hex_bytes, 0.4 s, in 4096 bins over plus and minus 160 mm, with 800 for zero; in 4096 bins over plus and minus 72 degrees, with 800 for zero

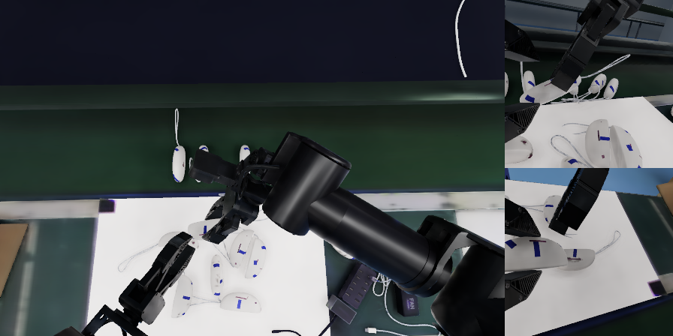R -82 645 -7, -53 75 -40, 6 50 86, 41. L -129 627 -40, 48 45 75, -3 87 -50, 51. Camera 752, 2 98 20, 100 -2 0

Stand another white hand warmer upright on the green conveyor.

7FC7FC8027FD8037FFB608058348028398017977DA
